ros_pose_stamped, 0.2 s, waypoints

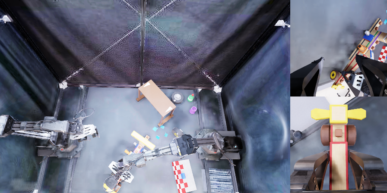R -218 127 53, -37 27 -89, 57 82 1, 31. L -1 269 183, 0 -42 -91, 19 -89 41, 57. Camera -228 6 1245, 42 -3 -91, 1 -100 3
right_pose: {position: {x: -0.2177, y: 0.1271, z: 0.0533}, orientation: {x: -0.287, y: -0.929, z: -0.074, w: 0.223}}
right_gripper: {position: 0.0310}
left_pose: {position: {x: -0.0005, y: 0.2686, z: 0.1829}, orientation: {x: 0.972, y: 0.094, z: -0.023, w: 0.215}}
left_gripper: {position: 0.0574}

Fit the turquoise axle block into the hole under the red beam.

right_pose: {position: {x: -0.2173, y: 0.1333, z: 0.0529}, orientation: {x: -0.298, y: -0.927, z: -0.080, w: 0.214}}
right_gripper: {position: 0.0177}
left_pose: {position: {x: -0.0003, y: 0.2685, z: 0.1831}, orientation: {x: 0.972, y: 0.095, z: -0.023, w: 0.216}}
left_gripper: {position: 0.0572}
